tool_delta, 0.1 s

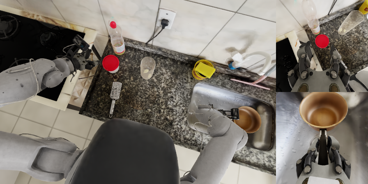R 616 1010 56, 86 51 -7, -8 0 -100, 27. L -225 683 345, 53 62 58, 74 0 -68, 59. Camera 943, 0 97 23, 100 0 0

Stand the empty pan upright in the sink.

R494502501500499500473 L500500500500500500501
